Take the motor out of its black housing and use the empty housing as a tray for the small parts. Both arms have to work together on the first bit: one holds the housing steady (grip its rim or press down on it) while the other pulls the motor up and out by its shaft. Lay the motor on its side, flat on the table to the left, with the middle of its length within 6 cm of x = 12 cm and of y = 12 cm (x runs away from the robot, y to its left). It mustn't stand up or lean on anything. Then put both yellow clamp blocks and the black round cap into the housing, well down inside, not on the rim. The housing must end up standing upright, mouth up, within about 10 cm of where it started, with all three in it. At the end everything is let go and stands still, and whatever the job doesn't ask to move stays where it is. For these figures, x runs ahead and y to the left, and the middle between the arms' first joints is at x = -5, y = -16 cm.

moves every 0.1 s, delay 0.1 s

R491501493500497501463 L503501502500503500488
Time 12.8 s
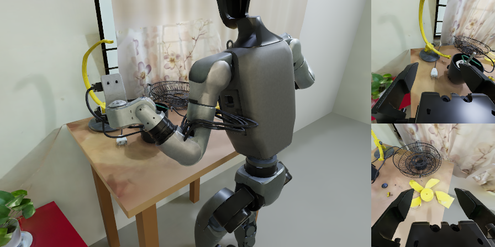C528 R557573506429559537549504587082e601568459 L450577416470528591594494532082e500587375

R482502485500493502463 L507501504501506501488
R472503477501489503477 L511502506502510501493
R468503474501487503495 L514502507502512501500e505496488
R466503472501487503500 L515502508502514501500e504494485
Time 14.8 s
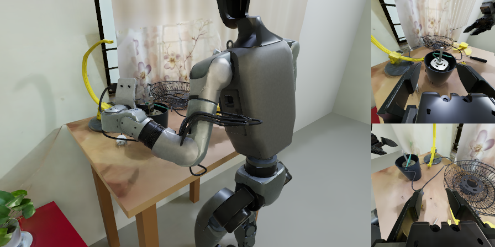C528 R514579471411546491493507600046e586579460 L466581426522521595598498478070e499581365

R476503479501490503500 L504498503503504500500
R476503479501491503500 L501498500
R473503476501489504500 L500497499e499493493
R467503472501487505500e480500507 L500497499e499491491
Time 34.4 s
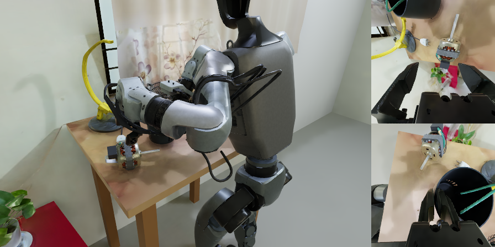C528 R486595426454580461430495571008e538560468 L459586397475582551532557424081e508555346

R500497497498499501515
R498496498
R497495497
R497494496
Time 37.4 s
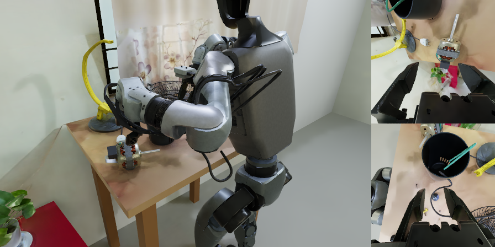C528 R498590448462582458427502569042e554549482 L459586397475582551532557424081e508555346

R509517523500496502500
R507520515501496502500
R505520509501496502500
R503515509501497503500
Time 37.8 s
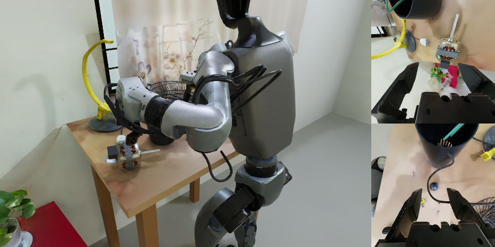C528 R503597455465583456426504567049e562550483 L459586397475582551532557424081e508555346

R501511508501498503500
R500508507
R499505505
R499504504500499502500
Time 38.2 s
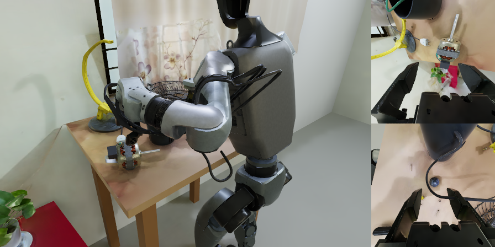C528 R505603458466583456425503566049e564552483 L459586397475582551532557424081e508555346

R499503504
R498503504
R498502503
R498502503501499502500
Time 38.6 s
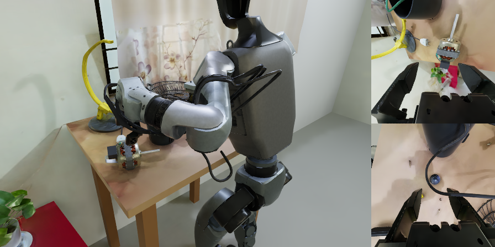C528 R507607459466583456425504565049e565554483 L459586397475582551532557424081e508555346

R497499502
R497498501
R496496500
R495495500500499503500
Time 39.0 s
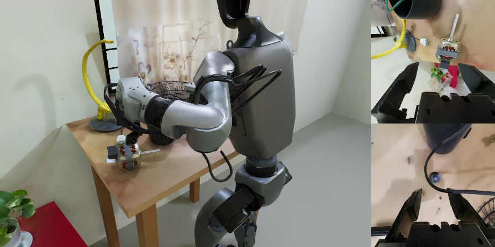C528 R507608460467584457424504565049e565554483 L459586397475582551532557424081e508555346

R495495500500499503500
R495495500500499503500
R496495500
R496495500
R496496500
R497496500
R497496500
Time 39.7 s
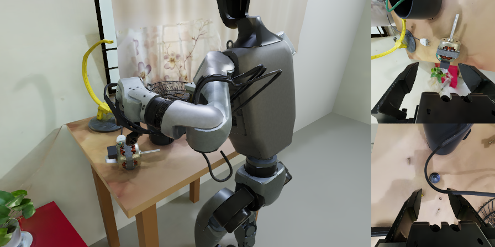C528 R507608459467584456424503565049e565554483 L459586397475582551532557424081e508555346

R497496500
R497496500
R497496500
R497497500
R498498500
R499499500
R499499501
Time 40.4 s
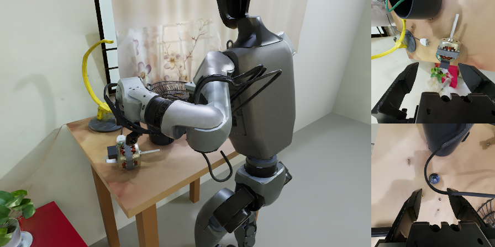C528 R506607459466583456424503565049e565554483 L459586397475582551532557424081e508555346

hold
R495507496
R491514493
R488522490
R489526490
R490523492
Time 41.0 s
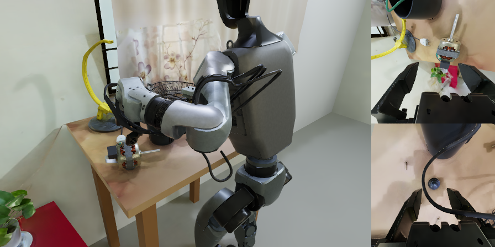C528 R503612456465583455423502564049e562557481 L459586397475582551532557424081e508555346

R493518494
R497511499
R500506500
R500502500
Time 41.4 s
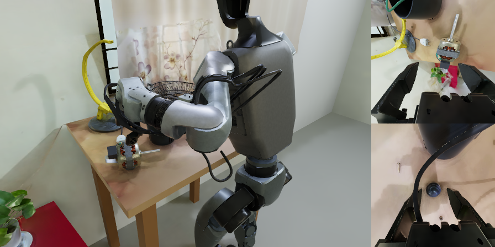C528 R501617454465583456424502565049e559561479 L459586397475582551532557424081e508555346

hold
R501502499500500499460
R501501499500500499460
R501501499500499500465
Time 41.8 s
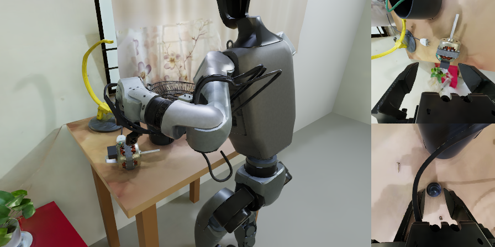C528 R501617454465583456424502565033e559561479 L459586397475582551532557424081e508555346

R500501499500499500471
R500501499500499500471
R501502500500500499471
R501492500
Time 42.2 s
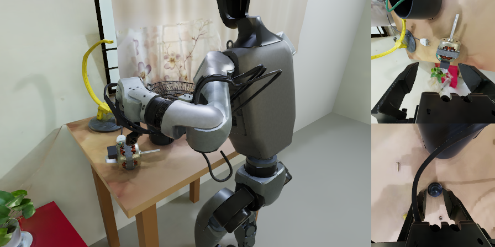C528 R501617454465583456424502565030e559560479 L459586397475582551532557424081e508555346

R502483501
R502464499502500497490
R500451497505500496490
R498447495509500491490
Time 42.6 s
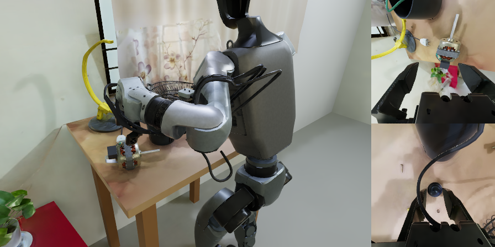C528 R501612455466584458424501565030e559558481 L459586397475582551532557424081e508555346

R498450492512500488490
R496455491514501485490e457465488
R495458491514502484490e456462480
R486468488513504486490
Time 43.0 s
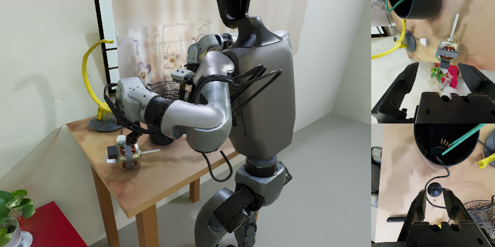C528 R498591451479594472421501561030e546542479 L459586397475582551532557424081e508555346

R478477488513505489490
R480489486509505490490
R479493490508505493490
R479497492507505494490
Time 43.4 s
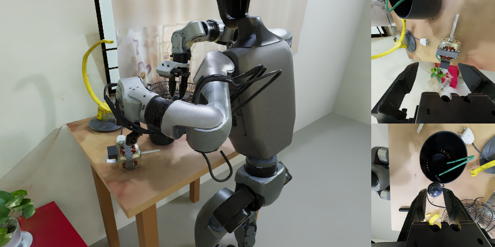C528 R491582444491598485421502562030e531532467 L459586397475582551532557424081e508555346

R479498492506504496490
R482498496505504497490
R485498499505504498490
R490499502504503499490
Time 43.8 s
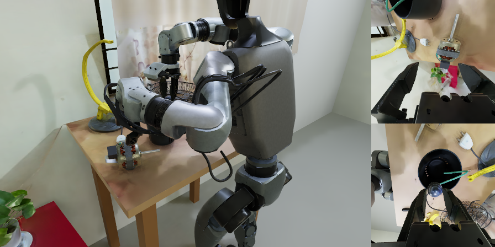C528 R486581439496599490422503563030e525529456 L459586397475582551532557424081e508555346

R491498504503503500490
R492498503503502500490
R491498501504502499490
R492499502504502499490
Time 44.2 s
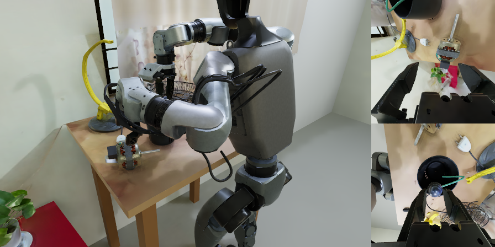C528 R483581437498600492423503563030e523529450 L459586397475582551532557424081e508555346

R491498504504502500490
R491498505504502500490
R493498505504502500490
R495497508503503501490
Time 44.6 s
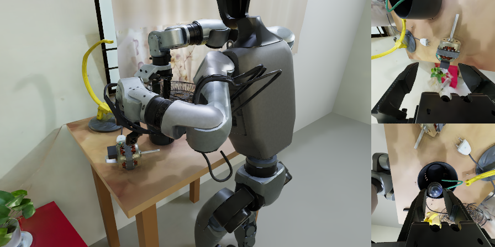C528 R481581435500600494422504563030e522530444 L459586397475582551532557424081e508555346

R497498509503503501490
R498498508503502501490
R498498508503502501490
R498498508503502501490
R498498508503502501490
R498498508503502501490
R498498508503502501490
R498499508502502501490
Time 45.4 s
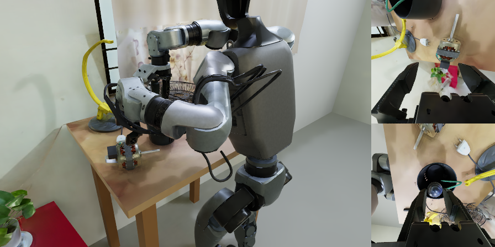C528 R480581435500600495422503563030e521530442 L459586397475582551532557424081e508555346

R498499507
R499499504
R499500504
R499500504
R499500503e500496498
R499500503
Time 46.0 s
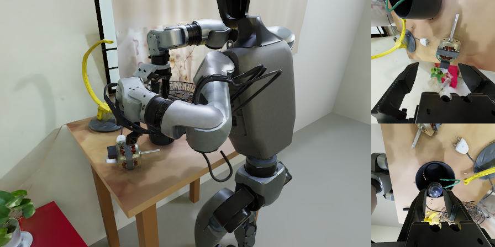C528 R480580436499600496423502564030e521530442 L459586397475582551532557424081e508555346

R500500502
R499501503
R499500503
R499500503
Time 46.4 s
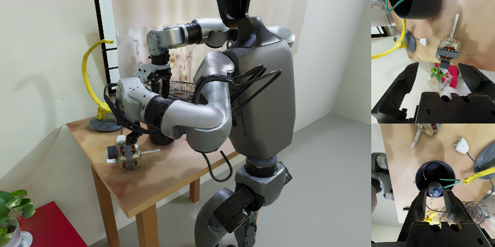C528 R480580436499600496423502564030e521529442 L459586397475582551532557424081e508555346

hold
hold
hold
R499510502
R499521501
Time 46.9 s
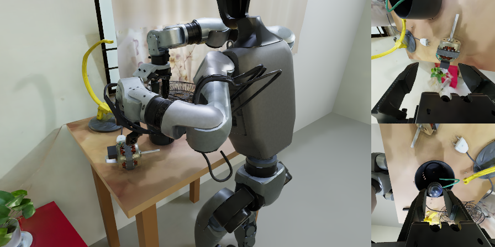C528 R480581436499600496423502564030e521530442 L459586397475582551532557424081e508555346

R498532501
R498537500
R497532502
R497527502
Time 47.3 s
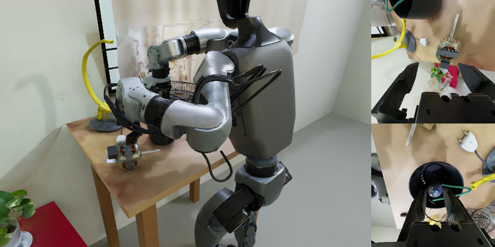C528 R480592436500600494424504565030e521536442 L459586397475582551532557424081e508555346

R497523502
R498521501
R498517502
R498513502
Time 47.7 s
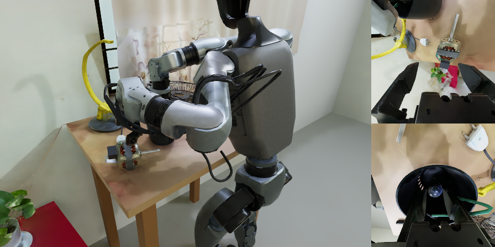C528 R479600436500600494424503565030e521542440 L459586397475582551532557424081e508555346

R498509502
R499508501
R499508502
R500508501
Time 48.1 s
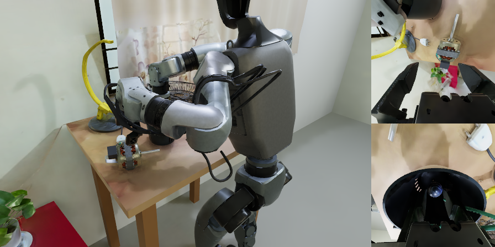C528 R479603436498600495424502565030e521545437 L459586397475582551532557424081e508555346

R500508500
R500508501
R500506501
R500503500
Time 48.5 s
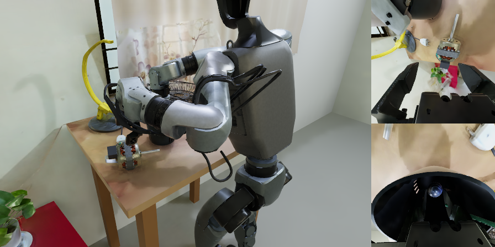C528 R479607436498600494424502565030e522548435 L459586397475582551532557424081e508555346

hold
R500501499502499499514
R500501499502499499511
R500501499501499499509
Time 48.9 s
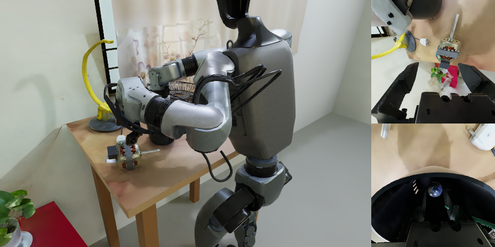C528 R479607436498600495424501565036e522548434 L459586397475582551532557424081e508555346

hold
hold
hold
hold
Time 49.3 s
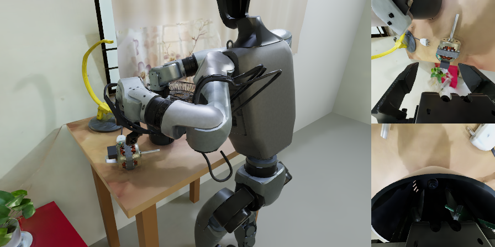C528 R478607436498600495424501565040e522548434 L459586397475582551532557424081e508555346

hold
hold
hold
R500490500
R501480500
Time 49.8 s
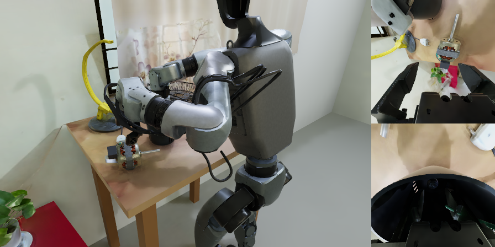C528 R479607436498600496423501564040e522547435 L459586397475582551532557424081e508555346

R501461501
R503450500e497457536
R514447491496495499500
R516449492495494500500
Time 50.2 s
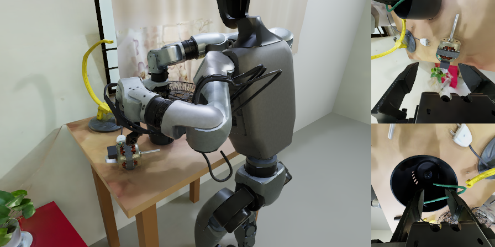C528 R478592440497600499424498565040e521537443 L459586397475582551532557424081e508555346

R527468498492489501500
R534486503491486502500
R532498500492486502500
R531498499492484503500
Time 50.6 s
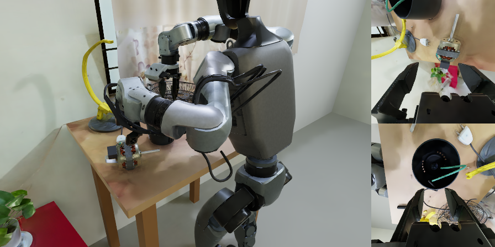C528 R487583444497600492419502558040e527528459 L459586397475582551532557424081e508555346

R532497501491483504500
R526496503492485505500
R526501499492484505500
R526505504492485505500
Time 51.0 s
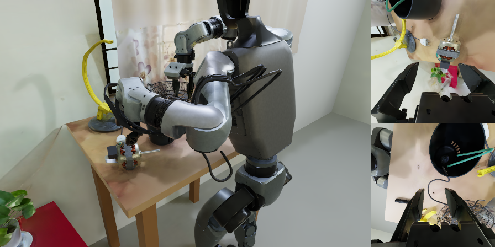C528 R498584448497599483411505546040e537529472 L459586397475582551532557424081e508555346

R526506507493486506500
R522512507495487505500
R520518508496490505500
R518522510497492505500e528520513
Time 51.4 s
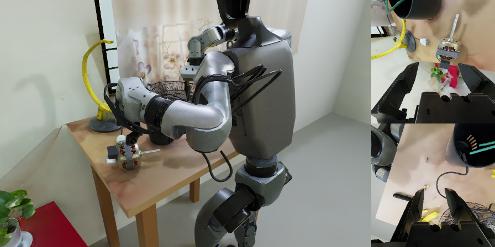C528 R509589453497597475406506535040e549532480 L459586397475582551532557424081e508555346

R516521509497492505500e526520510
R511517508498493505500
R508513508499494505500
R506510505499494505500
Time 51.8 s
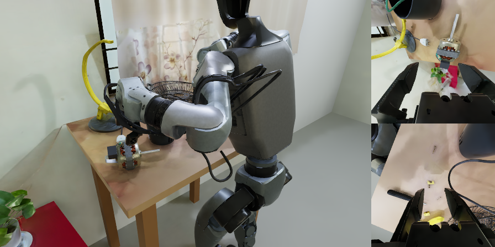C528 R515598457496596472405505530040e557539484 L459586397475582551532557424081e508555346

R504508504499495505500
R500502502499497504500
R499501501499498503500
R498500502499499503500
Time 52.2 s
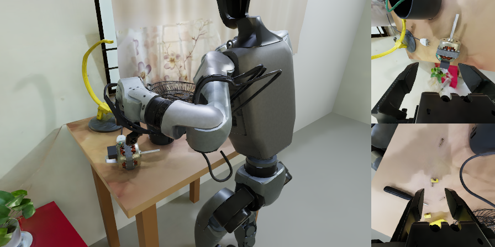C528 R519603458497595470403504524040e561541484 L459586397475582551532557424081e508555346

R499501502499499503500
R499501502499499504500
R499501502499499504500
R498501502499499503500
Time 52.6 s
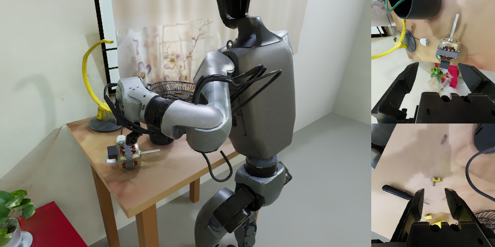C528 R521605459497595469403504524040e563542485 L459586397475582551532557424081e508555346

R497499501499498503500
R496497501500499503500
R496496499500499503500
R495495499
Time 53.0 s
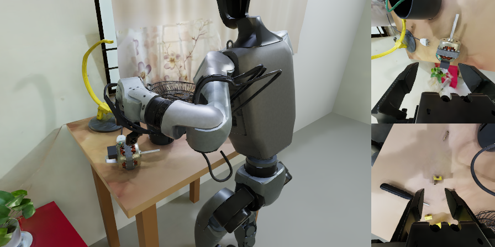C528 R522606460497595469403504522040e564542485 L459586397475582551532557424081e508555346

R495495499
R495495499499500503500
R495495499499500503500
R494495499499500503500
R494495499
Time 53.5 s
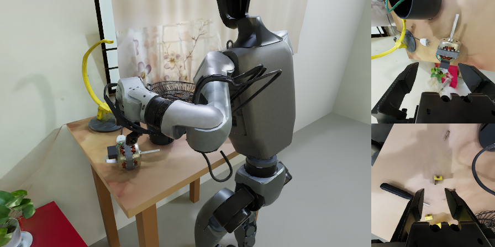C528 R522606460497595469403504522040e564542485 L459586397475582551532557424081e508555346

R494495499
R494494498
R495494498
R495495498
R494495499
R492499497
R490503495
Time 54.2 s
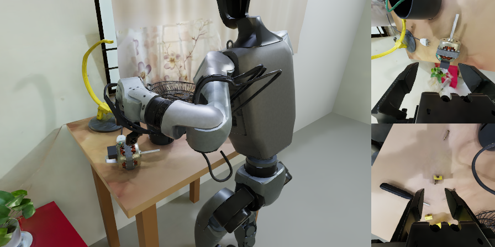C528 R522607460497595469403504522040e564543485 L459586397475582551532557424081e508555346

R489505494
R491502497
R492500497
R492500497
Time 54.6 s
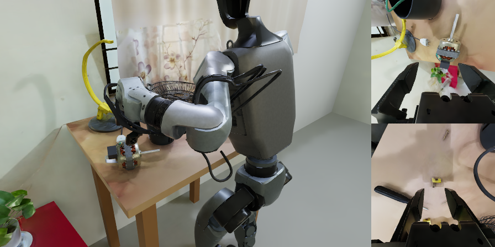C528 R520609459497595469403504522040e562545484 L459586397475582551532557424081e508555346

R491502495
R491502496
R491502496
R492499497
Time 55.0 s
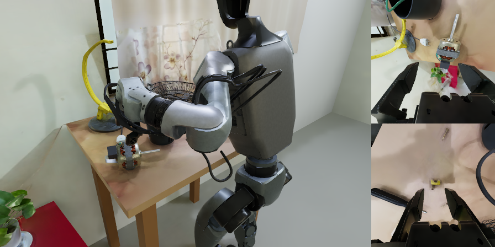C528 R519611458497595469403504522040e561546484 L459586397475582551532557424081e508555346

R493497498
R493496498
R494495498
R494495498
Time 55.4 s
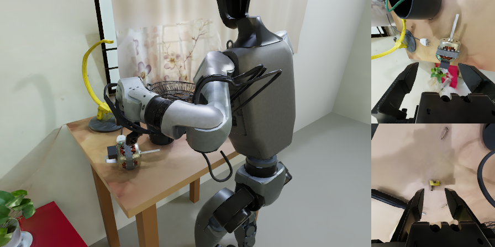C528 R519612458497595469403504522040e560547484 L459586397475582551532557424081e508555346

R494495498
R494495498
R494495498
R494495498
R494495498
R494495498
R494495498
R494495498
R495495498
R497496498
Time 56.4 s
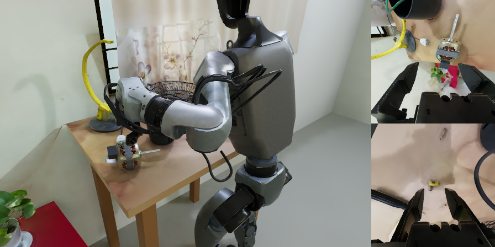C528 R518612458496595469403503522040e560547484 L459586397475582551532557424081e508555346

R498498498
R499499499
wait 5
R500506498
R501514497
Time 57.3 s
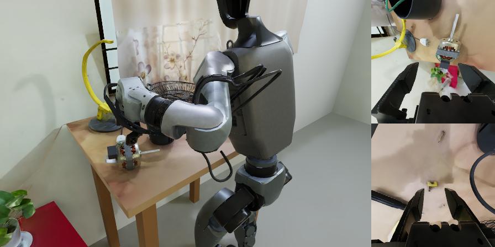C528 R517611458494595469403502522040e560547484 L459586397475582551532557424081e508555346

R501518497
R500518498
R500511499
R500505500
